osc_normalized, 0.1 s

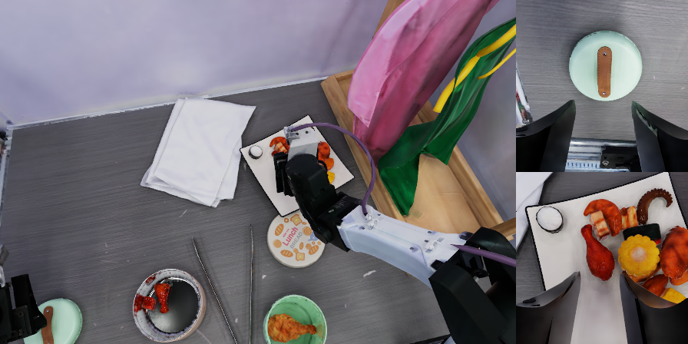R 465 -151 69, 86 0 -50, 1 -100 2, 42. L 250 418 102, 29 1 -96, 5 -100 1, 57. Camera 147 2 769, 42 -10 -90, -22 -98 0

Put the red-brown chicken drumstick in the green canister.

[0.052, 0.007, -0.017, 0.015, -0.032, -0.009, 0.02, 0.000, 0.000, 0.000, 0.000, 0.000, 0.000, -0.32]
